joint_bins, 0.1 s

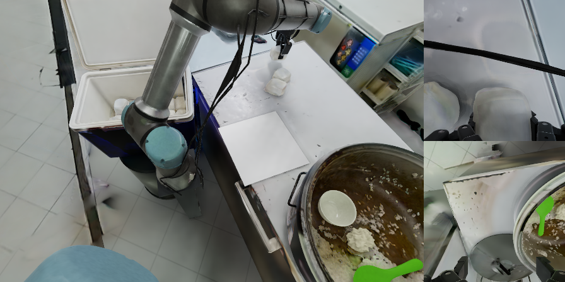R joints 46 -126 109 -96 -71 -41, 378 -370 684, 48 -2 -88, 1 100 -2, 88. L joints 118 -50 72 -112 -90 35, 591 761 331, 0 -1 -100, 13 99 -1, 60. Camera 62 2 1009, 12 47 -88, 97 -24 0

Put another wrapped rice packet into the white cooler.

128 128 128 128 128 128 255 128 128 128 128 128 128 59
